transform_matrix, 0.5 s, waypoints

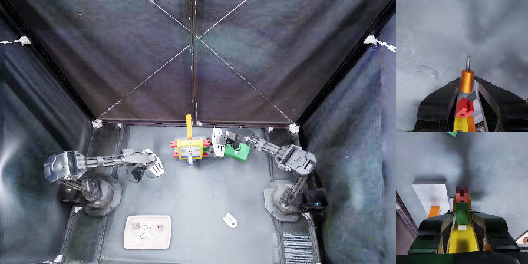R 233 -72 110, -2 42 -91, -100 -7 -1, 20. L 157 175 71, 18 -14 -97, 77 63 5, 14. Camera -241 -32 1236, 45 1 -89, 2 -100 0
right matrix: 0.071 -0.997 -0.024 0.233 -0.905 -0.075 0.418 -0.072 -0.419 -0.008 -0.908 0.110; gripper: 0.020
left matrix: -0.607 0.774 0.179 0.157 0.764 0.631 -0.138 0.175 -0.219 0.053 -0.974 0.071; gripper: 0.014

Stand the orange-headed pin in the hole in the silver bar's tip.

right matrix: 0.070 -0.997 -0.025 0.233 -0.906 -0.074 0.417 -0.072 -0.418 -0.007 -0.908 0.110; gripper: 0.009
left matrix: -0.352 0.865 0.359 0.199 0.539 0.500 -0.677 0.146 -0.765 -0.045 -0.642 0.095; gripper: 0.000
